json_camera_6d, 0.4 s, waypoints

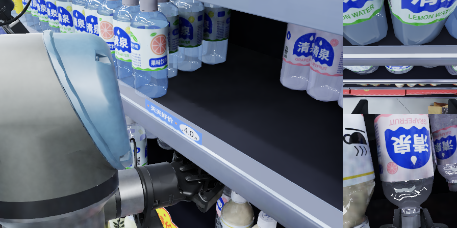R 105 107 683, 92 -12 38, -38 -56 73, 24. L -348 -158 920, 36 64 67, 62 38 -69, 88. Camera 595, 0 -88 -47
{"right": {"position": [0.105, 0.107, 0.683], "rotation": [-0.132, 0.817, 0.561, -0.380, -0.565, 0.733], "gripper": 0.024}, "left": {"position": [-0.348, -0.158, 0.920], "rotation": [0.697, -0.668, 0.261, 0.619, 0.375, -0.690], "gripper": 0.088}}

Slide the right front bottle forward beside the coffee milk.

{"right": {"position": [0.105, 0.107, 0.683], "rotation": [-0.130, 0.818, 0.560, -0.380, -0.563, 0.734], "gripper": 0.048}, "left": {"position": [-0.348, -0.158, 0.920], "rotation": [0.697, -0.668, 0.261, 0.619, 0.375, -0.690], "gripper": 0.088}}
